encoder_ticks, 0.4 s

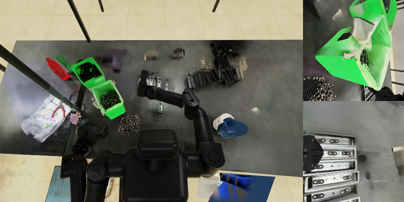R joints -73 -7 97 -66 -131 2 -58, 587 66 33, 51 6 -86, -13 -98 -14, 0. L joints 61 10 49 -154 30 36 -33, 268 343 137, 79 -22 -58, -28 -96 -1, 108. Camera 0 27 1201, 37 -2 -93, -2 -100 2
1213,1972,3155,1301,555,2066,1388,0,2745,2164,2608,298,2386,2461,1677,108

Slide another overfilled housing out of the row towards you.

1233,1974,3130,1312,583,2080,1386,0,2745,2164,2608,298,2386,2461,1677,108
